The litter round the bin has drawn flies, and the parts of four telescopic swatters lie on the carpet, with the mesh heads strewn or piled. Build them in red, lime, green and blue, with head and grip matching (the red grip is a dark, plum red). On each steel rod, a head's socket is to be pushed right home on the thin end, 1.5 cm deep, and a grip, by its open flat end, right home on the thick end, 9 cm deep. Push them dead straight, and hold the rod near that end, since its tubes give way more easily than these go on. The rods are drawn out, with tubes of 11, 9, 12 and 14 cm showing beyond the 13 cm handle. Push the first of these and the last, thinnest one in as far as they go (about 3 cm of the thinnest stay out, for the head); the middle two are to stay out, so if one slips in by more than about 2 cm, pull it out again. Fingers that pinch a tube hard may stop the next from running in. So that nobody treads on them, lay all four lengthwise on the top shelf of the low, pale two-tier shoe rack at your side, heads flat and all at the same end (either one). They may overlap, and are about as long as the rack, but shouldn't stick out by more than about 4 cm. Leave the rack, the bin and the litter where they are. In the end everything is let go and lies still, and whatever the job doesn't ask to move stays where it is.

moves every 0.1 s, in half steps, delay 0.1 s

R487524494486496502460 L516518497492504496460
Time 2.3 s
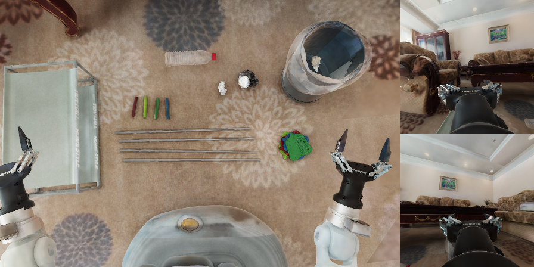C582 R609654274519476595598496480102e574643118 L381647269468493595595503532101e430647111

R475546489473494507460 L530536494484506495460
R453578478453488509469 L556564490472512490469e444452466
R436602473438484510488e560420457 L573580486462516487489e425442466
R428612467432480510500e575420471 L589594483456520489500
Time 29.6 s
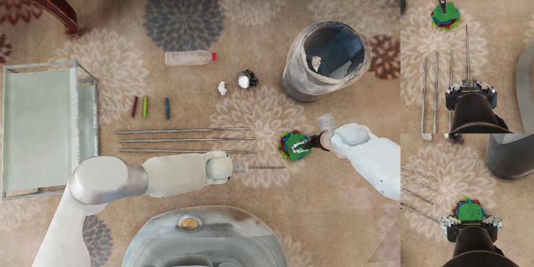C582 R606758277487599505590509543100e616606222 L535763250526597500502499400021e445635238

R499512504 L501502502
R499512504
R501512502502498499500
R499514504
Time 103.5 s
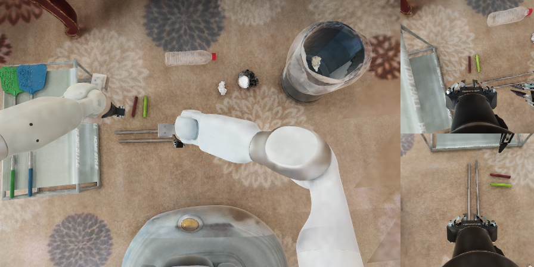C582 R476756279476597498495501600020e553618253 L428739300503599511599499488024e403590244

Re515512493 L507574515
L503550509
L499520511
L499506504
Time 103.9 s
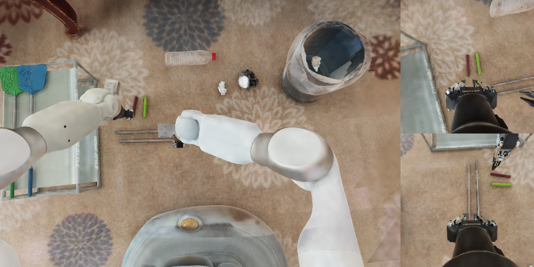C582 R476756278476597498495501600020e554620252 L430753301502599510599499488024e411603246

L499498504
L501498504
hold
hold
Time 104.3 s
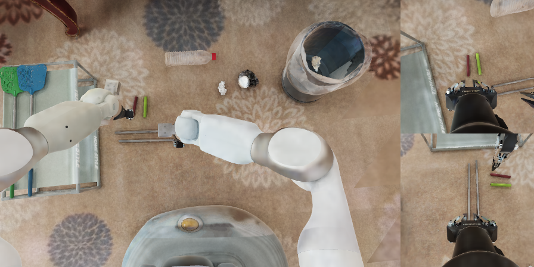C582 R476756279476597498495501600020e554620252 L430753302502599510599499488024e411605246

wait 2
R506514500 L501514510
R510528499 L502530518
R512538498 L500544519
R509540497501500502500 L496546520
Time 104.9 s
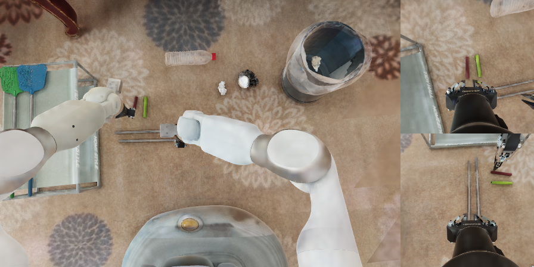C582 R477760279476597498496501600020e554622251 L431757304503599510599498488024e415609246

R506534500e498534482 L495538516
R504528501e498532482 L493528511501500502500
R498516501 L493518504
R496510501 L496512499
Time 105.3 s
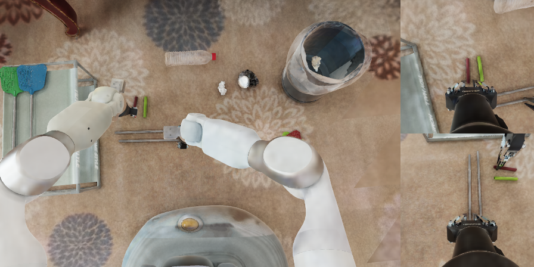C582 R479766278475597498495501600020e553627248 L431764307503599510599499488024e421617244

R494504500500500500480 L495506497500500500476
R497502497500500500480 L497504497500500500476
R499502498500500500488 L497504497501500502485
R500500500500500500494 L496504495499500503490
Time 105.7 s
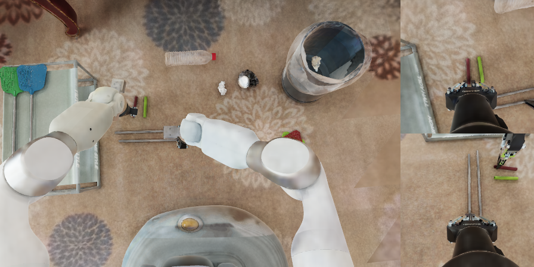C582 R478767278475597498496501600006e552628247 L431765307502599511599499488011e421619244

R500500500500500500494 L500504494498500501490
R500500500500500500494 L499502496500500500490
L499502496
L499502496
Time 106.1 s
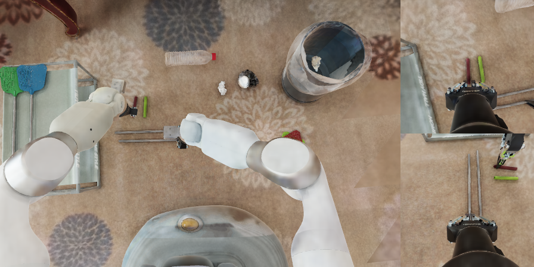C582 R478767278475597498496501600006e552628247 L430765307502599511599500487011e421618244

R502486499 L498478494498502501490
R502472499 L497456492498506501490
R523464494 L491436478502528506490
R544464486e574480501 L485434454504548511490
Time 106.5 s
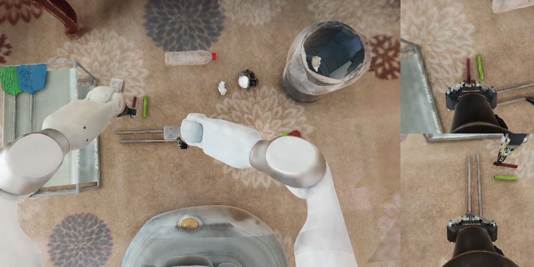C582 R480764278476597498496501600007e556626248 L429759306501599511598501482011e418612245

R568480477e584486493 L488464424504562511490
R567490474 L489488417504570511490
R570496470 L484502408504570511490
R576496475 L484498421508570510490
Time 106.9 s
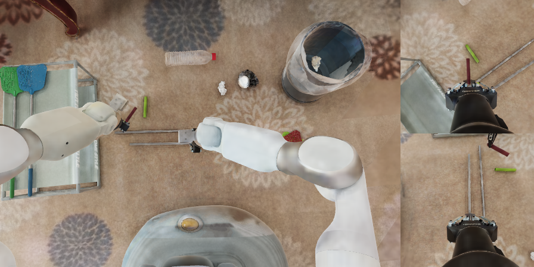C582 R494761274475597498496501600007e570623247 L425753293497599515580512441011e412597248

R572496476 L482498420511570509490
R566496478 L482498420511570509490
R547496482 L481504418511568507490
R532496489 L486510425512568504490
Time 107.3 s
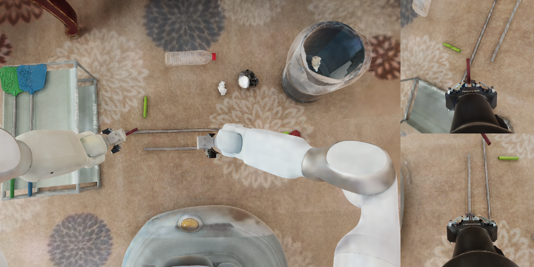C582 R508761269475597498496501600007e582620244 L421753278500597525539523411011e411592248

R509496497 L496526438511552501490
L508540449506538500490e500546494
R497496503 L523528475504522499490e498532494
R497496503 L529510499504508499490
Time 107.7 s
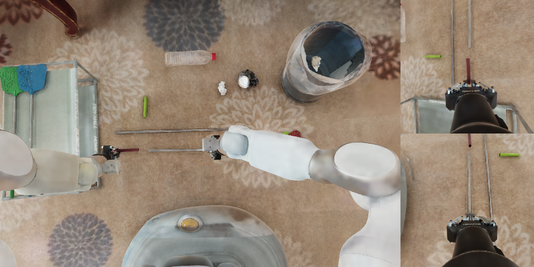C582 R511761268475597498496502600007e584619244 L421759266508595529505529404011e413596248

R496496501 L525500511
L516498503
L505498503
L505498503
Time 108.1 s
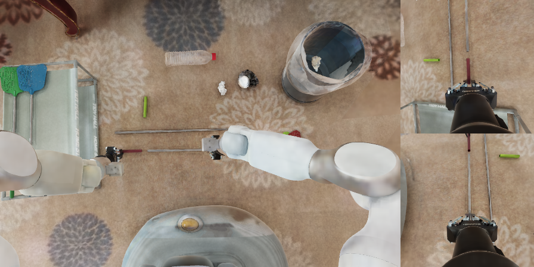C582 R511761268475597498496501600007e584619244 L424759266509595530503530405011e413598248

L504498505
L504498505
L504498505
L503498503
L501498504
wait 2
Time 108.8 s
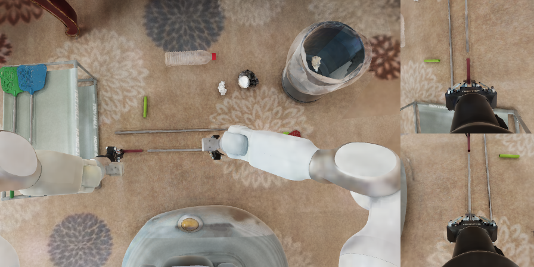C582 R511760268475597498496501600007e584619244 L424759266510595531503531405011e414598248

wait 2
L508498499
L515498499
L518498496
L516498497
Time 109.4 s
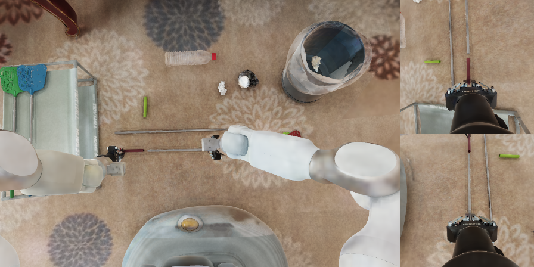C582 R511760268475597498496501600007e584619244 L426759267510595531503531405011e414598248

L516500497
L515500499e492500496
L510500499e488500496
L504502494
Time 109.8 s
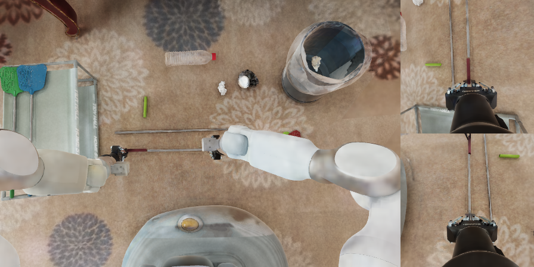C582 R511760268475597498496501600007e584619244 L429758267510594531503531405011e414597248

L502502493
L502502493
L500502494
L500502494
L500502494
L501502496
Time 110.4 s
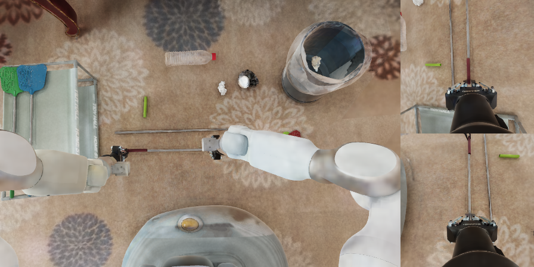C582 R511760268475597498496501600007e584619244 L429758267510595531503531405011e413597248

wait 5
L502500499
L504500501
L504500501
hold
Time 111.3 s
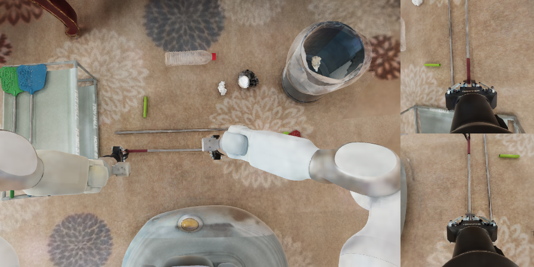C582 R511760268475597498496501600007e584619244 L430759266510595531503531405011e414598248

L502500499
L504500499
L506500500e490500495
L506500500e488500496
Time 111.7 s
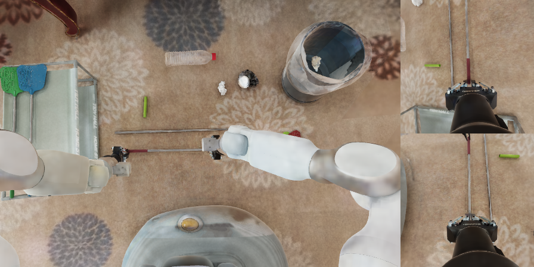C582 R511760268475597498496501600007e584619244 L430759266510595531503531405011e414598248

L506500500
L508500499
L508500499
L508500499
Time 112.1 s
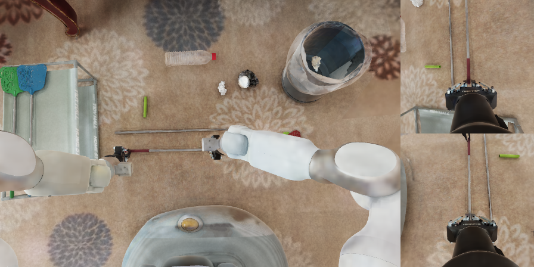C582 R511760268475597498496501600007e584619244 L432759266510595531503531405011e413598248

L506500500
L504500501
hold
hold
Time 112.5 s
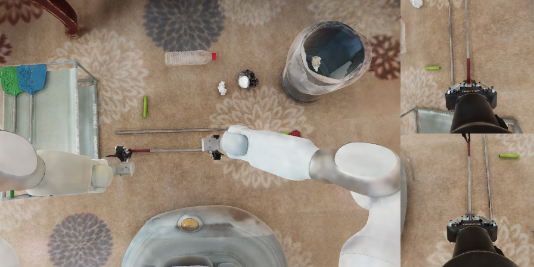C582 R511760268475597498496501600007e584619244 L433759266510595531503531405011e413598248

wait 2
R494500500 L511500501
R485500501 L519500500
R475500500 L534500499
R468500500 L540500501
